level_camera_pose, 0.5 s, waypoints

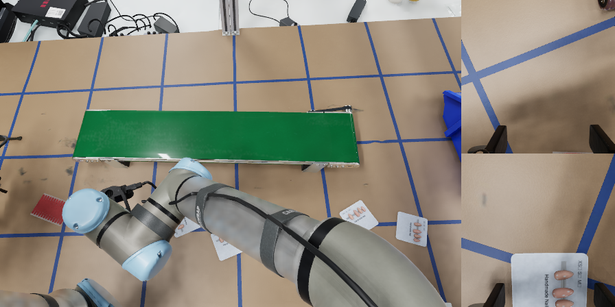R -281 803 115, -1 100 0, 94 1 34, 87. L -671 748 194, 0 100 0, 33 0 94, 79. Camera 811, -5 91 40, 100 5 0
R430701279499600500594501534087 L332687299500600500533500594079

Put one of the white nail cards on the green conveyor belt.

R430701279499600500594501534063
